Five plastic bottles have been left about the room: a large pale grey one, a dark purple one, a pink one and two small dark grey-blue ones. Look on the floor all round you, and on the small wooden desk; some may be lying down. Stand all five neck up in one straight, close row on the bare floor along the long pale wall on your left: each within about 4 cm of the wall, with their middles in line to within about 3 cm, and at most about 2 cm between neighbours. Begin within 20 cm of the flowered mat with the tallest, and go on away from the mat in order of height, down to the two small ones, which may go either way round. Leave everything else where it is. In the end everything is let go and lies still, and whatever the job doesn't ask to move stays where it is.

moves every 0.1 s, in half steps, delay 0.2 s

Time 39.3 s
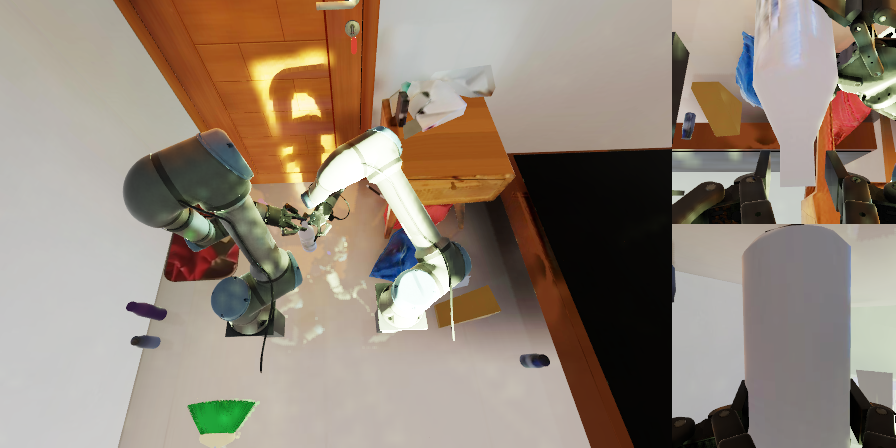C563 R461790382454518413588500453061 L463760384582557503497500600031

L500500498500500500482
L500500498500500500482
L500500500500500500482
hold
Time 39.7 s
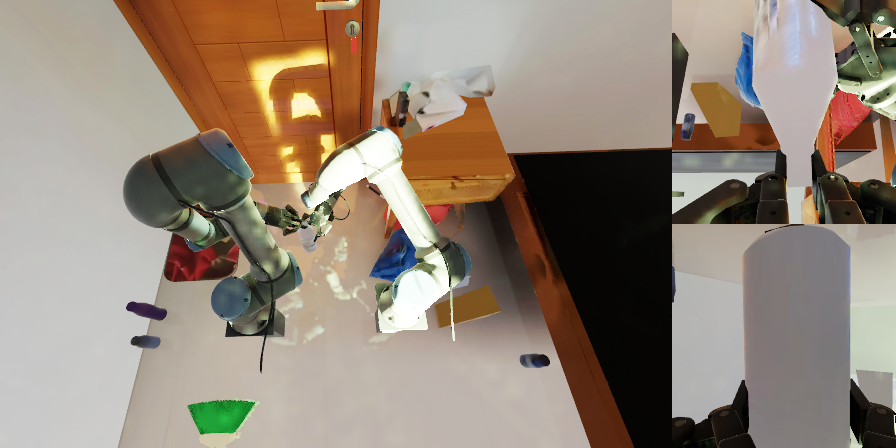C563 R461790381454518413588500453061 L464760384582557503497500600018

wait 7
R500498502500500500527
R500498502500500500527
R500500500500500500527
R500500500500500500519
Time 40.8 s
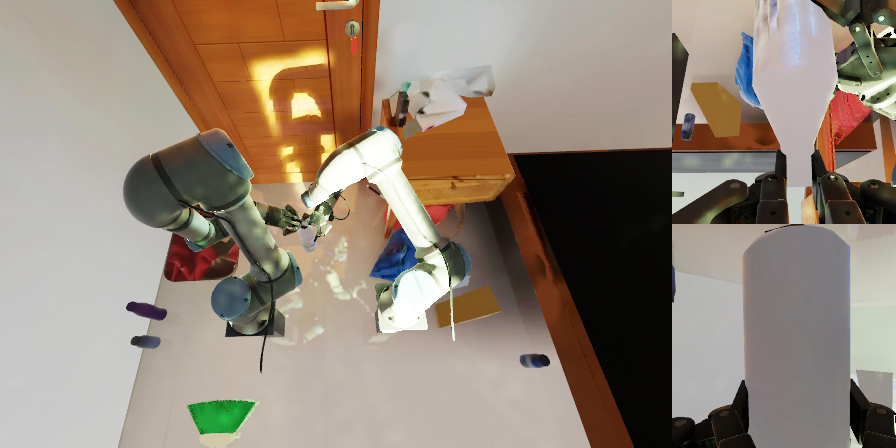C563 R461790381454517413588500453065 L464760384582557503497500600018

R507498517500500500506
R515494535
R532488568 L480502499
R546484586 L462502500
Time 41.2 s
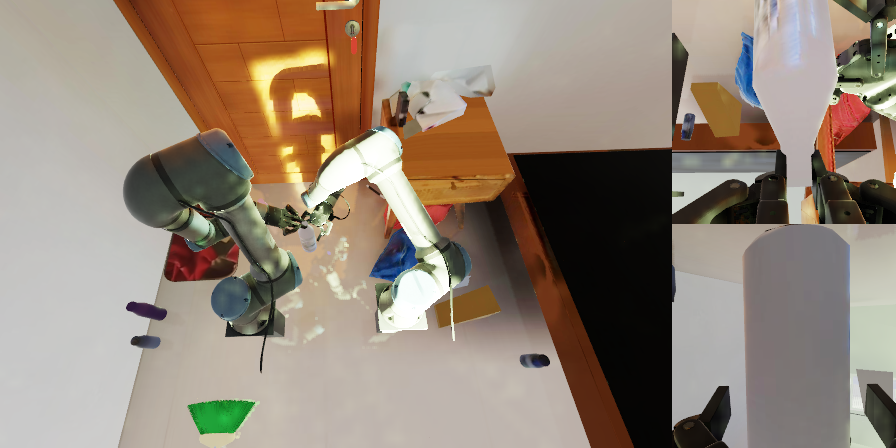C563 R461789383454517413588500453088 L464760384582557503497500600018

R567456593508490499500 L425500499500498500490
R578430585515482496500 L403496497500496500490
R581394553526468492500 L374484503500480502490
R576376530532462489500 L361474511499466506490
